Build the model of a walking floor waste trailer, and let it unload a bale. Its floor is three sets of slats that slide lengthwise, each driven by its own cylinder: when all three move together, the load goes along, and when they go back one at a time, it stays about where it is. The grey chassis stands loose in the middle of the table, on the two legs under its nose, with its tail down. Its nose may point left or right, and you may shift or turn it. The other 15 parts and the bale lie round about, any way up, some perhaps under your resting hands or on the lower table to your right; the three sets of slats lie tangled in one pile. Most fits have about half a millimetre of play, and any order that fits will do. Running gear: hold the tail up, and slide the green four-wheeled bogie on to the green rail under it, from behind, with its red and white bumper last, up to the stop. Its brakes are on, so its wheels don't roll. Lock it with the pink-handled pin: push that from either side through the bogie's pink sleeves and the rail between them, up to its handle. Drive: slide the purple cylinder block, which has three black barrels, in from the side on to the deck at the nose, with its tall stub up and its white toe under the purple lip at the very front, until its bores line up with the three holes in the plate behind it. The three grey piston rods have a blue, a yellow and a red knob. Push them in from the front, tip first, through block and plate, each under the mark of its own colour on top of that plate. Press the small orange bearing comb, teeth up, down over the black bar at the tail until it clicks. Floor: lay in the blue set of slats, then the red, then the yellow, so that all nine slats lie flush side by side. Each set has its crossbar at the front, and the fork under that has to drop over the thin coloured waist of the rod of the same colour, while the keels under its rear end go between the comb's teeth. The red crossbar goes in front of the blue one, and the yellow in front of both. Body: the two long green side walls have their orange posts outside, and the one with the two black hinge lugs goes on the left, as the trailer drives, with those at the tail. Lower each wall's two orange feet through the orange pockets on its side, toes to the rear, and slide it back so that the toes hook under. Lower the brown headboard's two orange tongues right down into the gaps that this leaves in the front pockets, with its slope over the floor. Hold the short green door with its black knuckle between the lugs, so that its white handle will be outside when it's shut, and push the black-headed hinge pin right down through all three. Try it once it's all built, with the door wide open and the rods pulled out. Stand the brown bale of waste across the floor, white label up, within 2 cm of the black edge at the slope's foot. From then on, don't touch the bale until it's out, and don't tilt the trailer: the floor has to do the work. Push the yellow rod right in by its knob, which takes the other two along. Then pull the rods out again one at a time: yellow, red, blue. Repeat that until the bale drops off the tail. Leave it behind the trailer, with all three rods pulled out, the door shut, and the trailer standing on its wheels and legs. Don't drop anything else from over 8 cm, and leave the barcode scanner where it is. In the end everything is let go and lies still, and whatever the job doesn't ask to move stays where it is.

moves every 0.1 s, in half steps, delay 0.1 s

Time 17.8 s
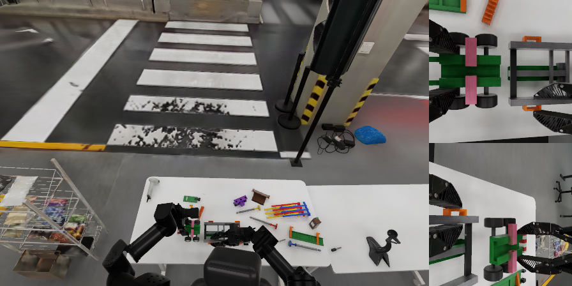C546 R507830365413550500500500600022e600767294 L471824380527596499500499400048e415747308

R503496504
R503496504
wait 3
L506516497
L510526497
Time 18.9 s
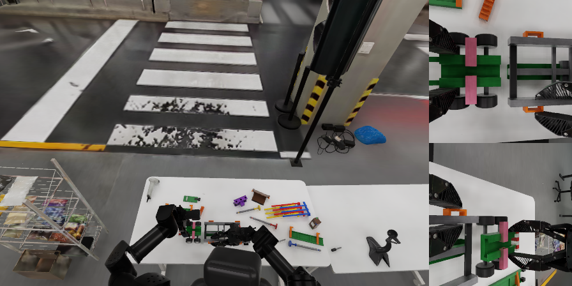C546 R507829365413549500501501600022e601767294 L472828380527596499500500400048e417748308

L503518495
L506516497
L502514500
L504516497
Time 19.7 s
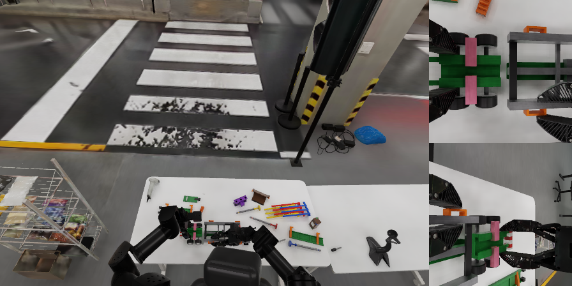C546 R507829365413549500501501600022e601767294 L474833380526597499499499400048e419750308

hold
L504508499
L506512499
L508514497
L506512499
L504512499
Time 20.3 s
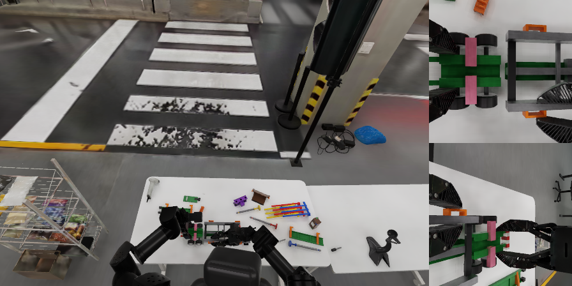C546 R507829365413549500501501600022e601767294 L475835380526597499500499400048e420751309

L502514500
L498512498
L500506498
hold
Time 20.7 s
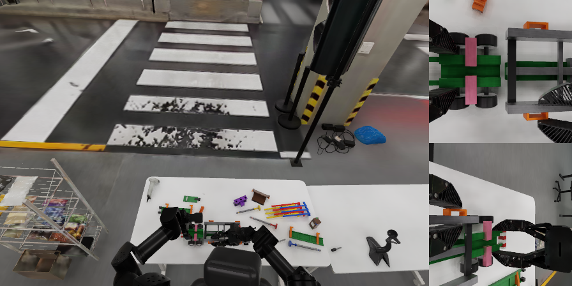C546 R507829365413549500501501600022e601767294 L475837380526597499500499400048e421751309

hold
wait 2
L500500500500500500523
L500500500500500500523
L500500500500500500521
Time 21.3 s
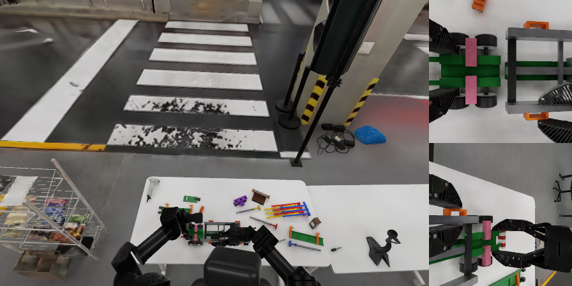C546 R507829365413549500501501600022e601767294 L475837379526597499499499400055e421751309

L500500500500500500509
L492474499
L486448500
L460454503501500490460
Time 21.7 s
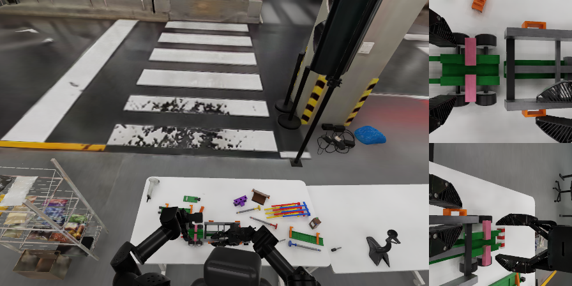C546 R507829365413549500501501600022e601767294 L475834379526597498499498400070e419751308

L444476504501500480460
L421510501501496478460
L429526498501496478460
L437532494500498482469
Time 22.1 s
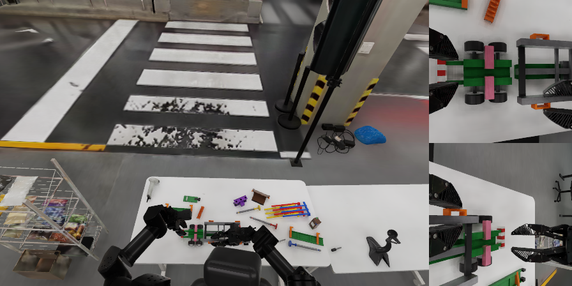C546 R507829365413549500501501600022e601767294 L465830380540592500498500400025e412747303

L453534496498498486482
L467534498499498490500
L479532497499498494500
L483526496499498494500
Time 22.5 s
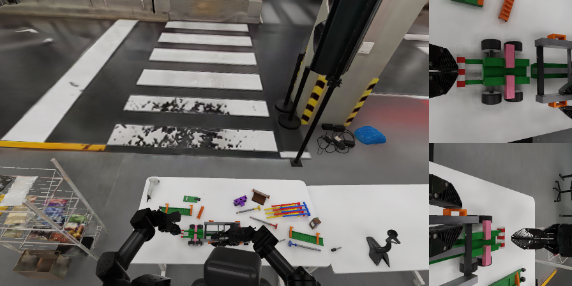C546 R507829365413549500501501600022e601767294 L458836380548587500499501400000e411747301

L492520497
L494520497
L500518498
L498518498
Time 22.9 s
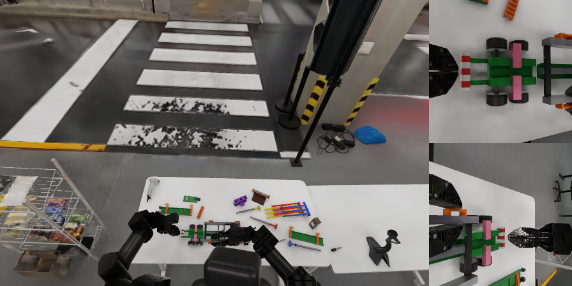C546 R507829365413549500501501600022e601767294 L456840380551586500499501400000e413749302

L500516498
L500514498
L500510498
L498504498
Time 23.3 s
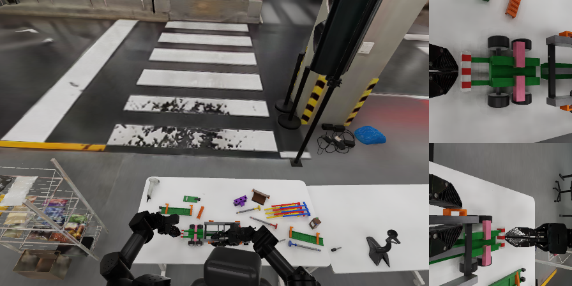C546 R507829365413549500501501600022e601767294 L457842380551586500499501400000e414750303

L498502498
L498502498
L498502498
L498502498
L498502498
hold
L504500499
L510500499
L516500498
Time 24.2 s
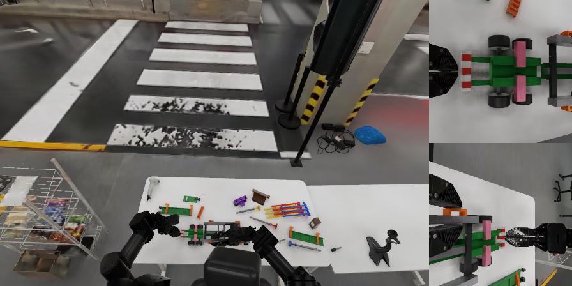C546 R507829365413549500501501600022e601767294 L457842380550586500500500400000e415750303

L518502498
L520502497
L522500497
L520500497
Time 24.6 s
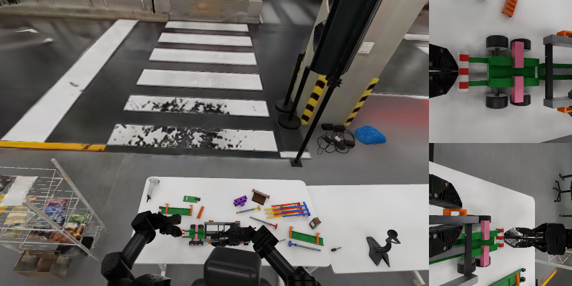C546 R507829365413549500501501600022e601767294 L459842380550587500500501400000e415750303

L514500498
L516502498
L518502498
L522500497
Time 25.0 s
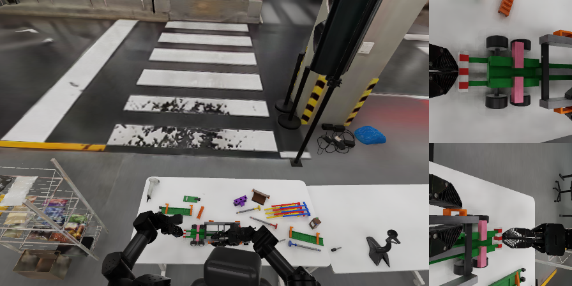C546 R507829365413549500501501600022e601767294 L461842380550587500500501400000e415751303

L522500497
L522500497
L522500497
L522500497
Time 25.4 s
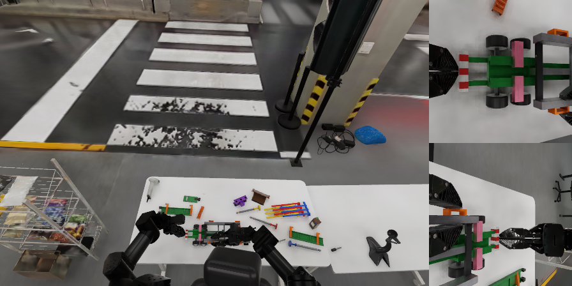C546 R507829365413549500501501600022e601767294 L465842380550587500500500400000e416751303

L516502498
L516502498
L516500498
L520500497
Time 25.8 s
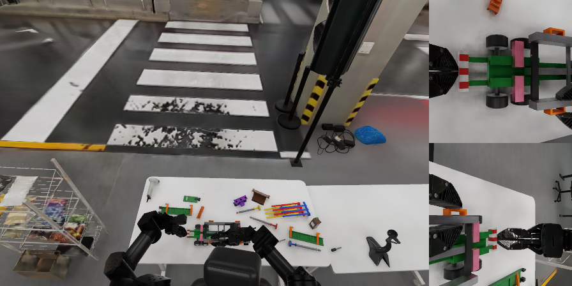C546 R507829365413549500501501600022e601767294 L467843380550587500500500400000e417752303

L522500497
L522500497
L522500497
L522500497
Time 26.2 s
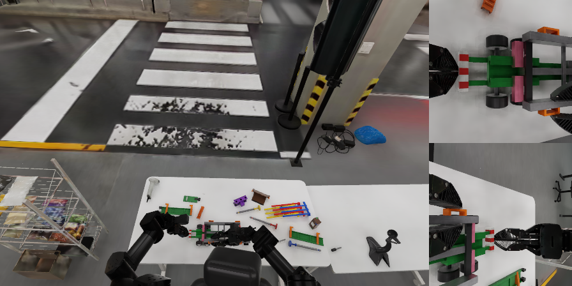C546 R507829365413549500501501600022e601767294 L470842380550587500500500400000e418752303

L516500498
L514500498
L516500498
L520500497
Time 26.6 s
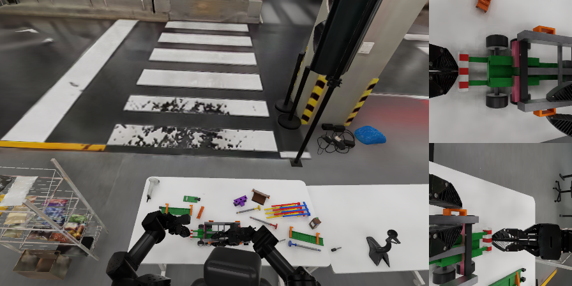C546 R507829365413549500501501600022e601767294 L472842380550587500500500400000e418753303

L522500497
L522500497
L522500497
L522500497
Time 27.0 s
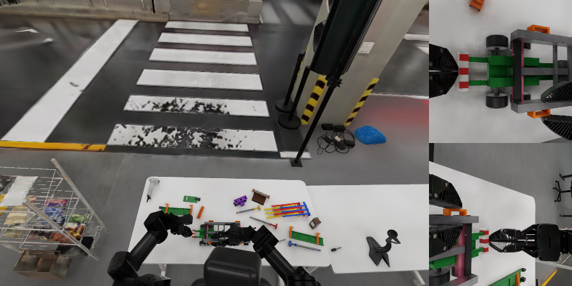C546 R507829365413550500501501600022e601767294 L475842380550587500500500400000e419754303

L516500498
L516500498
L516500498
L522500499
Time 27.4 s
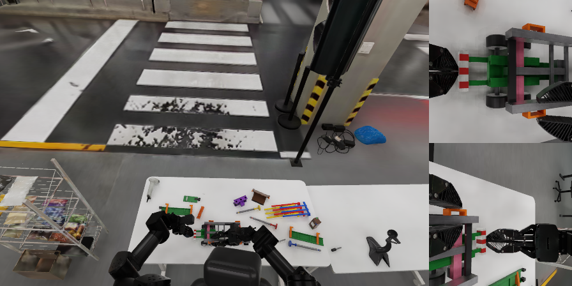C546 R507829365413550500501501600022e601767294 L477843380550587500500500400000e420754304

L522498499
L522498499
L520498499
L520498499
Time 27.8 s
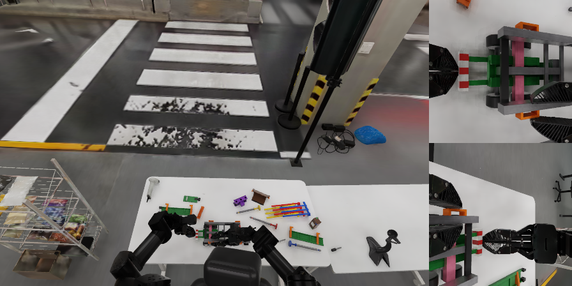C546 R507829365413549500501501600022e601767294 L480843379550587500500500400000e422755304

L516498500
L516498500
L518498500
L520498499
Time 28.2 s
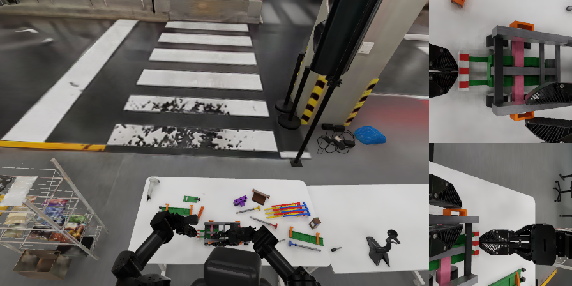C546 R507829365413549500501501600022e601767294 L483843379550587500500500400000e423755304

L522498499
L520500499
L522498499
L520498499
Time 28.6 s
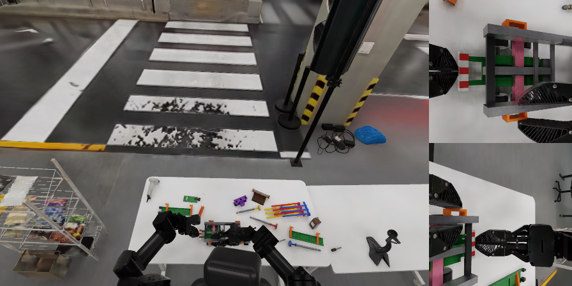C546 R507829365413549500501501600022e601767294 L486843379550587500500500400000e424756305

L516498500
L510498499
L510498499
L510498499
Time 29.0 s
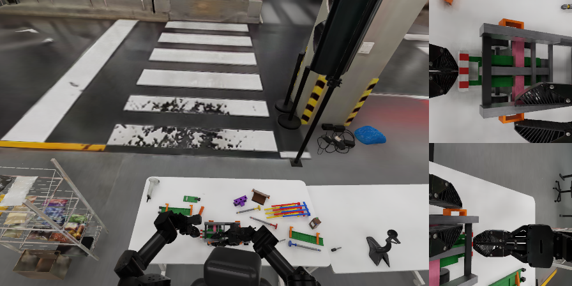C546 R507829365413549500501501600022e601767294 L487843379550587500500500400000e424756305

L510498499
L510498499
L508498499
L508498499
L508498499
R500500500500500500523 L492486499
R500500500500500500523 L476476499
R500502500500500500521 L468452502
R506510497500502498509 L468438502
R532494498 L484456504
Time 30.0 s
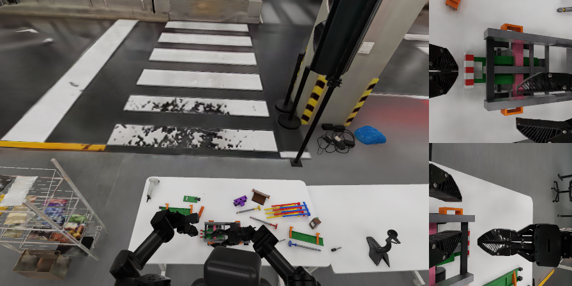C546 R507828366413548501501500600043e601767294 L483836379551586500499500400000e421754304

R556478496 L492486501
R549480501 L494502499
R542478498492510499495 L492502499
R548472496484520498495 L492502499
